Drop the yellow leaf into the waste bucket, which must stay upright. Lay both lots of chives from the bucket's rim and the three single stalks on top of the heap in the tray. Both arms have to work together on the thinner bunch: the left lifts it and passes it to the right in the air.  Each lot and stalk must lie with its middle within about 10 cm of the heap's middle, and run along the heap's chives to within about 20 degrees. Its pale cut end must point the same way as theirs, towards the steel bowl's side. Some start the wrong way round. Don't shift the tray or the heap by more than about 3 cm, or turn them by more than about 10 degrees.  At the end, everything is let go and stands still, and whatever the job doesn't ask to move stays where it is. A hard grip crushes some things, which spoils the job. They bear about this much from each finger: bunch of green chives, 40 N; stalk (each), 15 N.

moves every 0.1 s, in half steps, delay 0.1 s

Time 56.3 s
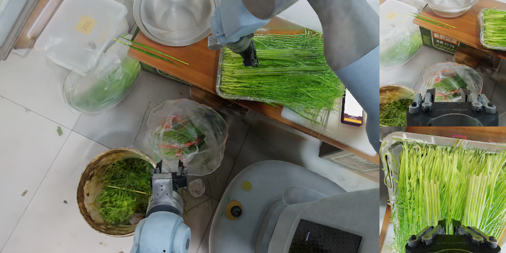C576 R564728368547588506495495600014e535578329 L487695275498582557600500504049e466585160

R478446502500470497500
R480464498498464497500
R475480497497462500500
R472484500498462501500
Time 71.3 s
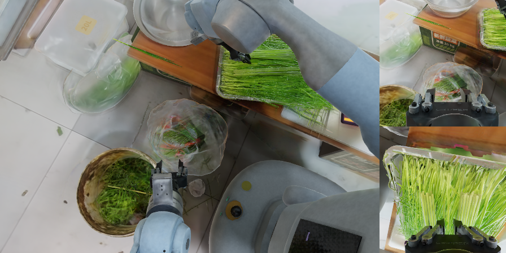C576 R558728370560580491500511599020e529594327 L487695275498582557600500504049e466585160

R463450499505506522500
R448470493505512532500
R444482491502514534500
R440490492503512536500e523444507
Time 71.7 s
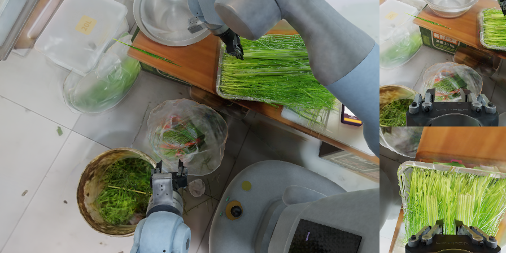C576 R547721371542590492503507600020e531581326 L487695275498582557600500504049e466585160

R439494494503514536500e523452507
R445494498505514535500
R442500500507514535500
R441504493506514533500
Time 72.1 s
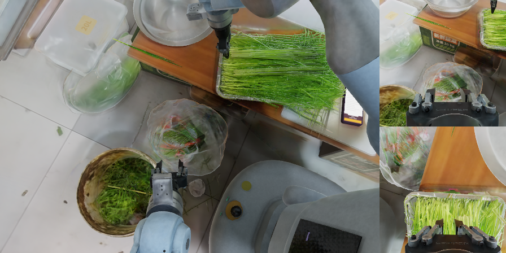C576 R531720371512599495512503599020e537571328 L487695275498582557600500504049e466585160

R439508490506514533500
R439512494509516534500
R440518492510516533500
R441522490510514533500e536498530
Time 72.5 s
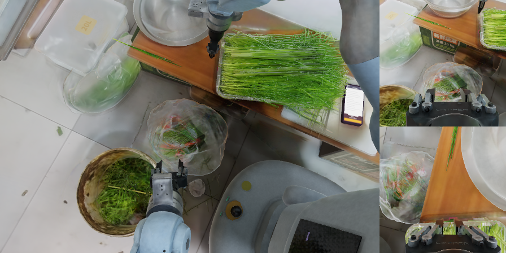C576 R518723372490599503521500598020e542568331 L487695275498582557600500504049e466585160

R440526489511514530500e533510532
R439528490511516530500
R441536490512514528500
R451544493513512526500
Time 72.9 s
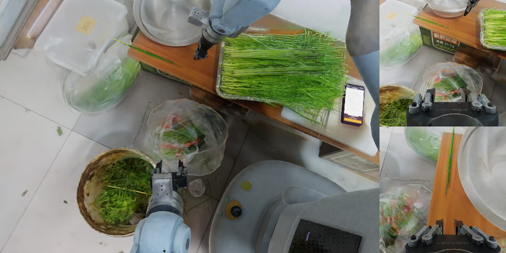C576 R504727373468593516531495595020e546571336 L487695275498582557600500504049e466585160

R455550498510510523500
R457552504511510520500e512566531
R464550513510508515500e516566530
R469544509504506512500
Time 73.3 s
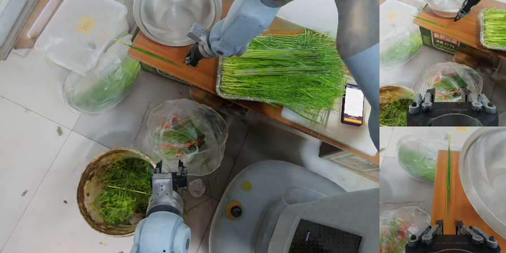C576 R493738374455586526539492592020e546583340 L487695275498582557600500504049e466585160

R475536510505504509500
R487520510504502505500
R492518506502500503500e510524510
R488518507e512526511
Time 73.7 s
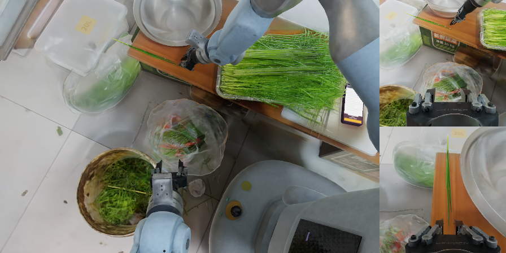C576 R490743376452583529540491591020e546591342 L487695275498582557600500504049e466585160

R493522508500502503500
R495516507502502503500
R496514508
R497516505
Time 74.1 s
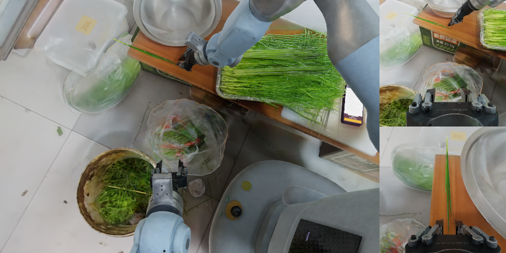C576 R489746377451582530541491591020e547594342 L487695275498582557600500504049e466585160

R494514505501500502500
R492514503
R497510500e508512507
R497502500e511506507
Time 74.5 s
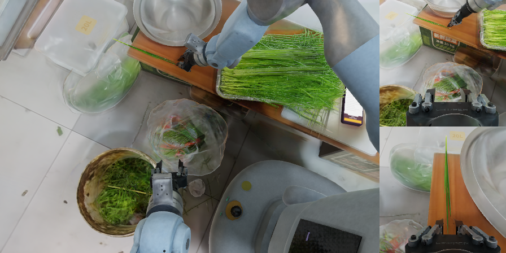C576 R487748378451581531540490591020e547597342 L487695275498582557600500504049e466585160

hold
R503502500
hold
R503502500
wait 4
R500506503
R498512504498502501500
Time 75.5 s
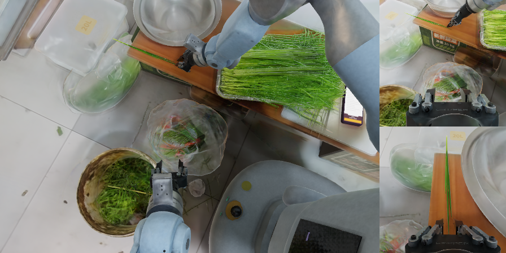C576 R488749378451581531541491591020e548598343 L487695275498582557600500504049e466585160

R498514504
R498514504
R498512504
R496508501
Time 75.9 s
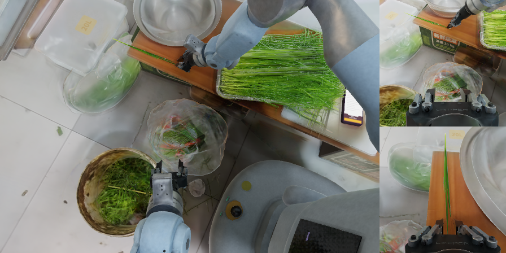C576 R488751380451581531542491590020e548601343 L487695275498582557600500504049e466585160

R494506499
R493506498
R494506499
R494504499
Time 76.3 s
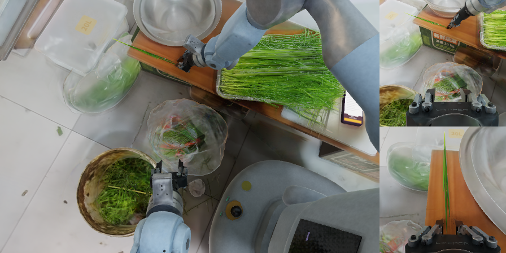C576 R487752380451581531542491590020e547602343 L487695275498582557600500504049e466585160

R500500500
R500500500
hold
hold
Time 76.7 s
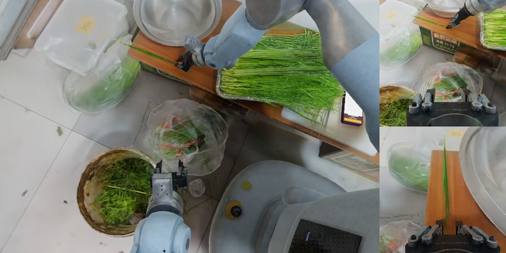C576 R487752380451581531542491591020e547602343 L487695275498582557600500504049e466585160

R500502500
R500504500
R500504500500500500488
R502504499500500500488
R502504496500500500492
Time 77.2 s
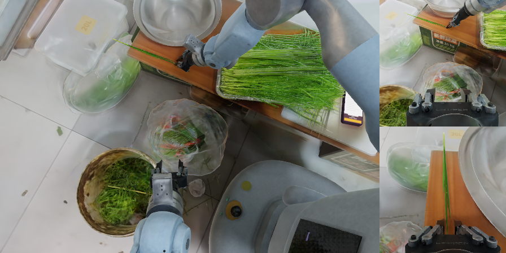C576 R487753380450581531542491591011e547603343 L487695275498582557600500504049e466585160

hold
hold
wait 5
R511482488
R524464481
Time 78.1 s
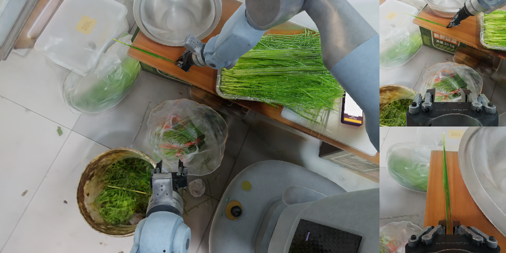C576 R488751379451581531542491590011e548599343 L487695275498582557600500504049e466585160

R527448473500498500500
R530444466499496498500
R527442460
R529442462500496500500
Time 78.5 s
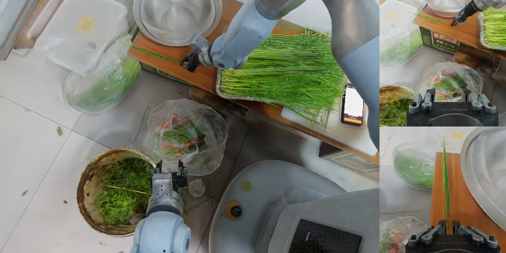C576 R493741374451582530540491591011e551590344 L487695275498582557600500504049e466585160

R537446463497494500500e543442512
R548452470496494498500e554446516
R556456481496494498500
R559460481493492498500
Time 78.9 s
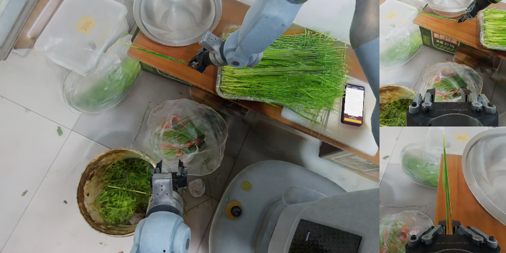C576 R502731368450583526535492593011e559579346 L487695275498582557600500504049e466585160

R564466490493492498500
R565470495495492497500
R567474498495492497500
R568476499493492498500e562470507
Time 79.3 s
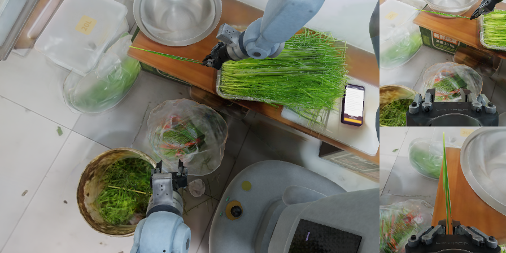C576 R518725367451585518528496596011e569570347 L487695275498582557600500504049e466585160

R569478504495494497500e565472507
R568480505495494497500
R565480502493492498500
R569482507495492497500
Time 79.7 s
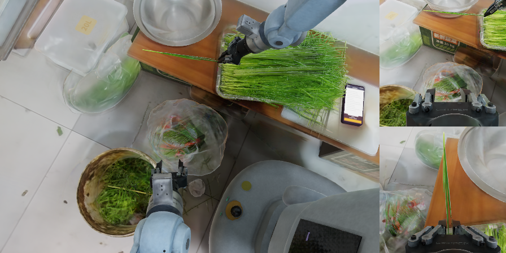C576 R532721367453587511522499597011e578564348 L487695275498582557600500504049e466585160

R569484507495492497500
R568484505496492498500e542482498
R570486508499494498500e543486499
R568488505497494500500
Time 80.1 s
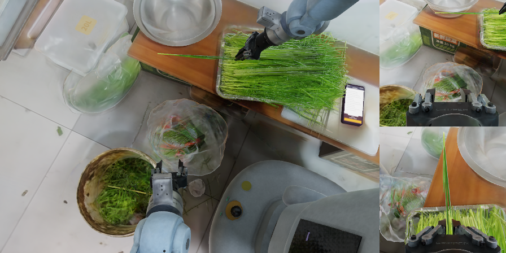C576 R547719368454589506517502599011e584561347 L487695275498582557600500504049e466585160

R570490501497494500500
R571492505500496500500
R569492504500496500500
R570494501500494500500e538496500
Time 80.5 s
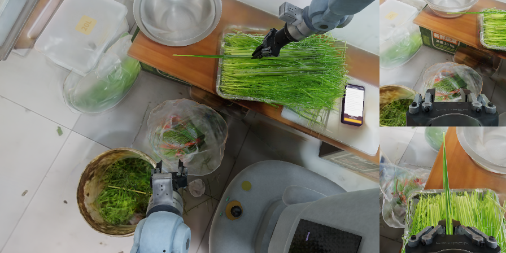C576 R559717368454589504513503599011e589560347 L487695275498582557600500504049e466585160

R571496503e550498501
R568496505502498503500
R568496502502496503500
R572498501502496503500
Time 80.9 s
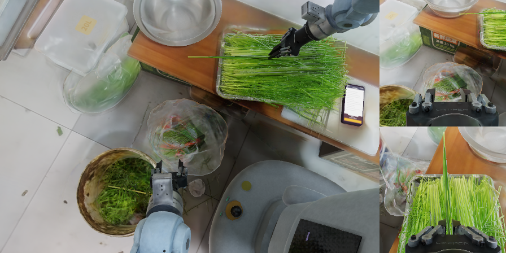C576 R574717368453588503510502600011e597560347 L487695275498582557600500504049e466585160

R572500501504498502500e563506499
R574504500505498503500e574506497
R564502503505498506500
R569504504504498505500
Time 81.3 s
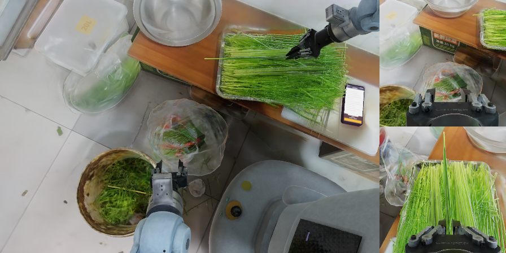C576 R590717368451587505507499600011e607563348 L487695275498582557600500504049e466585160

R571508503505498503500e551520500
R572512501505498503500e560522498
R537506504
R532508505504498502500
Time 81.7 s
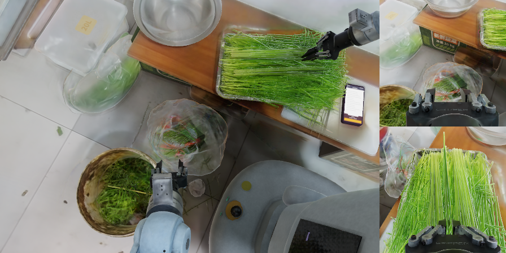C576 R602719368449586507506496600011e615567348 L487695275498582557600500504049e466585160

R535510503505496503500e539518497
R543516499e553518493
R522508505502500503500
R511510507504498502500
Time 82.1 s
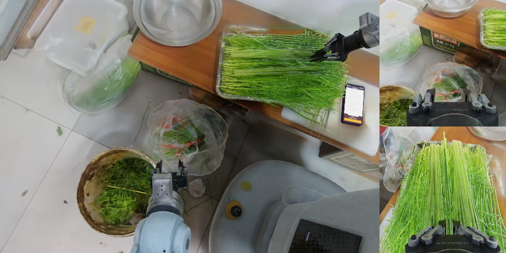C576 R608721368448585508505494600011e620570347 L487695275498582557600500504049e466585160

R512516503
R510516500501496502500e533516494
R508514501e537512491
R503510508502500503500
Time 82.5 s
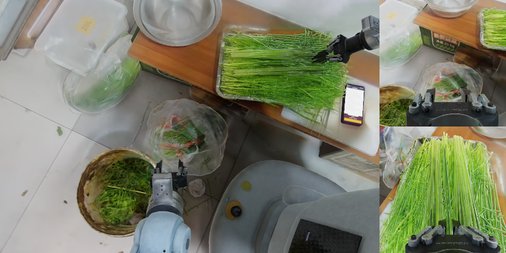C576 R611724368448585508503493600011e624572347 L487695275498582557600500504049e466585160

R505510503504498502500
R507512502
R507512499e523512494
R503506500e522506493
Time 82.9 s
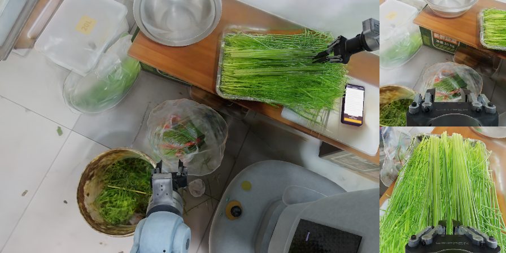C576 R613726369448585509502491600011e627574347 L487695275498582557600500504049e466585160

R497500502
R496500501
hold
hold
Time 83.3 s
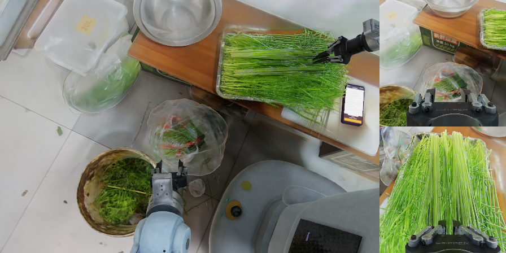C576 R612727369447584509502491600011e629574346 L487695275498582557600500504049e466585160

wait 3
R499500498500500500513
R499500498500500500513
R496474498500500500510
R495446497
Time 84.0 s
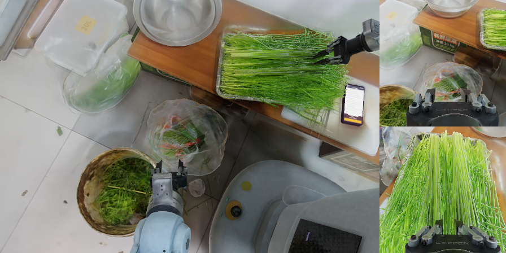C576 R612725368447585508502491600023e629572344 L487695275498582557600500504049e466585160

R486434496e520434464
R477438487e529436456
R465442482500502503536
R463446479500500503536
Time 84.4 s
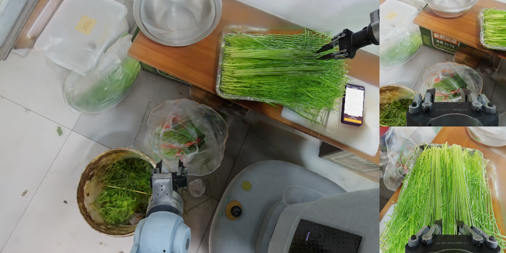C576 R609712367448585509502491600034e632560338 L487695275498582557600500504049e466585160

R455452475500500503525e521450455
R453456473500500500508e527454450
R465470482
R484490490
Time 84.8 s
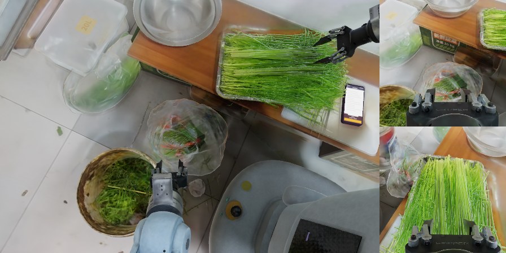C576 R602704363447585509502491600059e634552331 L487695275498582557600500504049e466585160

R498500497
hold
hold
hold
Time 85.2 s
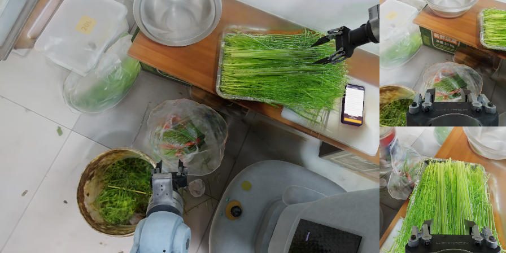C576 R601704363447585509502491600059e634552331 L487695275498582557600500504049e466585160

hold
hold
hold
hold
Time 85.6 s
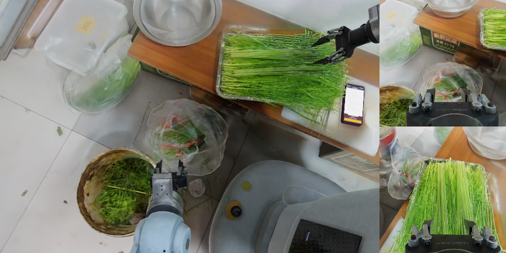C576 R601704363447585509502491600059e634552331 L487695275498582557600500504049e466585160

hold
hold
hold
hold
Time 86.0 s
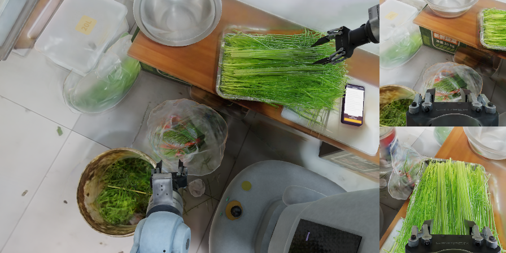C576 R601704363447585509502491600059e634552331 L487695275498582557600500504049e466585160

hold
hold
hold
hold
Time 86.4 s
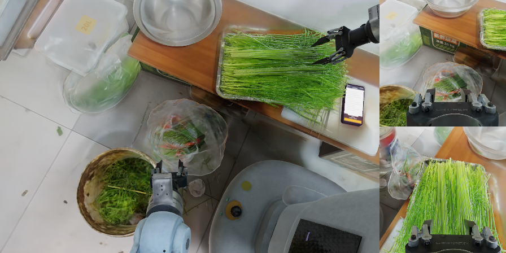C576 R601704363447585509502491600059e634552331 L487695275498582557600500504049e466585160

done
